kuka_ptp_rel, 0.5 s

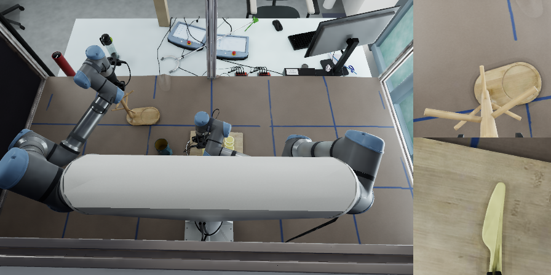R joints 28 -32 70 -86 110 -119, 456 43 42, -1 0 -100, -15 99 1, 6. L joints -77 -120 -92 -73 -134 -10, 658 523 304, 0 1 -100, -17 -99 -1, 60. Camera -189 -13 1516, 42 2 -91, 1 -100 -2

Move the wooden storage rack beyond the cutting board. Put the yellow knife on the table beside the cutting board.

R: PTP_REL {A1 -0.04, A2 0.07, A3 -0.05, A4 0.01, A5 -0.03, A6 0.04}
R: GRIP(45.4)
L: PTP_REL {A1 0.07, A2 0.13, A3 -0.03, A4 -0.18, A5 0.03, A6 -0.10}
L: GRIP(60.4)
